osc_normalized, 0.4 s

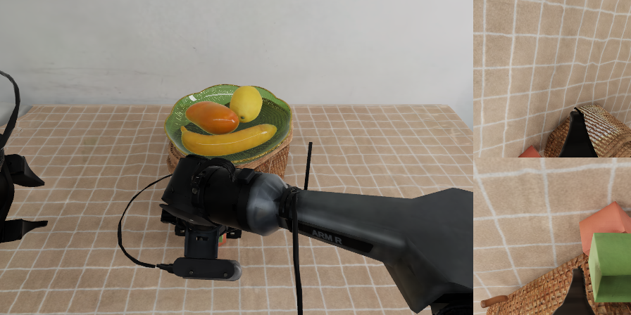R 317 65 75, 42 -2 -91, 6 100 0, 56. L 259 294 210, 53 0 -85, 84 16 52, 48. Camera 15 27 516, 74 -1 -67, 0 -100 1

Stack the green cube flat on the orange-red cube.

[0.026, -0.274, 0.243, 0.133, 0.026, -0.186, -0.13, 0.000, 0.000, 0.000, 0.000, 0.000, 0.000, 0.03]
